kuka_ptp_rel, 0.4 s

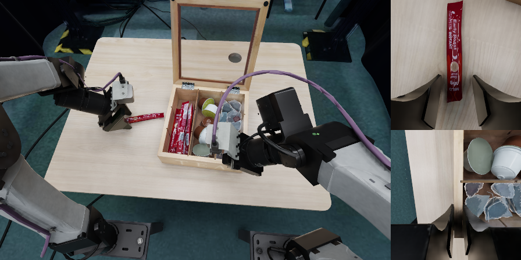R joints 23 72 40 -37 -35 -57, 193 -70 70, 4 65 -76, 100 -7 0, 12. L joints 18 111 66 -50 44 96, 329 242 19, 16 -67 -72, -97 -24 1, 46. Camera 60 -3 560, 41 6 -91, 7 -100 -3

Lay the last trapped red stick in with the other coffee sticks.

R: GRIP(0.0)
L: PTP_REL {A1 0.08, A2 0.01, A3 0.03, A4 -0.09, A5 0.00, A6 0.10}
